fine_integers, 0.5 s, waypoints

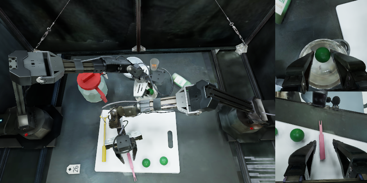R -159 55 41, -80 -20 -57, -25 97 2, 35. L 142 -51 59, -11 -47 -88, -97 26 -2, 35. Camera -223 11 811, 44 0 -90, -3 -100 -1
-15871,5535,4080,2926,-21590,1210,3547,14246,-5140,5898,16514,-21599,4494,3452

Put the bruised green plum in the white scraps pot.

-17061,4787,1615,2913,-21495,1504,3430,14122,-4825,2982,16521,-21694,4196,4567
